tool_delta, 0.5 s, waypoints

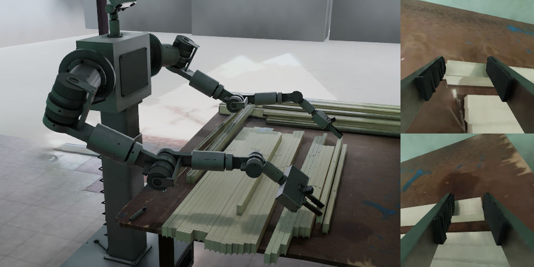R 431 806 1412, 79 60 -15, -37 27 -89, 34. L 733 805 2180, 71 58 -40, -36 -18 -91, 50. Camera 909, 0 34 94, 100 0 0

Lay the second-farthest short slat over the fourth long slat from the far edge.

R404529343502500495498 L390535339502500501499
